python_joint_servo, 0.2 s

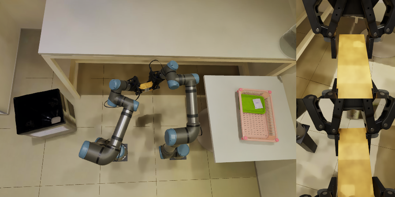R joints 95 -79 58 -62 -62 -102, 489 27 848, -14 48 -86, 96 27 0, 56. L joints 69 -101 97 -117 -123 43, 471 84 844, 20 -69 -69, -96 -28 0, 43. Camera -122 195 2373, 31 -10 -95, -3 -100 9
right.servo_j([1.662, -1.385, 1.020, -1.087, -1.083, -1.788])
right.gripper.move(0.056)
left.servo_j([1.201, -1.766, 1.687, -2.039, -2.152, 0.746])
left.gripper.move(0.043)

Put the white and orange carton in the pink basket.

right.servo_j([1.662, -1.385, 1.020, -1.088, -1.085, -1.788])
right.gripper.move(0.014)
left.gripper.move(0.003)
